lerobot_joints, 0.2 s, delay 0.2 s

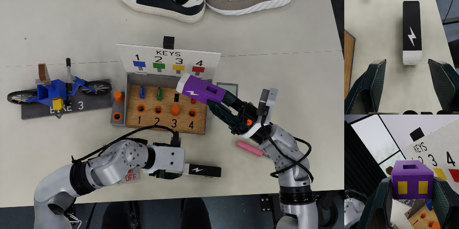R joints -19 -57 -1 3 90 27 42, 335 -141 223, 57 79 23, 76 -40 -51, 38. L joints -56 31 -50 -22 -25 60 -47, 218 -67 65, -6 -69 -72, -99 13 -4, 47. Camera 133 -46 835, 27 -1 -96, -3 -100 0
{"right_j1.pos": -19.3, "right_j2.pos": -56.9, "right_j3.pos": -0.5, "right_j4.pos": 2.6, "right_j5.pos": 90.3, "right_j6.pos": 26.7, "right_j7.pos": 41.5, "right_grip.pos": 46, "left_j1.pos": -55.7, "left_j2.pos": 30.9, "left_j3.pos": -49.6, "left_j4.pos": -21.5, "left_j5.pos": -24.9, "left_j6.pos": 59.8, "left_j7.pos": -47.0, "left_grip.pos": 57}

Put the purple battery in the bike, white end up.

{"right_j1.pos": -19.3, "right_j2.pos": -56.9, "right_j3.pos": -0.5, "right_j4.pos": 2.6, "right_j5.pos": 90.3, "right_j6.pos": 26.7, "right_j7.pos": 41.5, "right_grip.pos": 0, "left_j1.pos": -63.5, "left_j2.pos": 38.9, "left_j3.pos": -45.5, "left_j4.pos": -28.1, "left_j5.pos": -22.1, "left_j6.pos": 54.0, "left_j7.pos": -50.3, "left_grip.pos": 59}
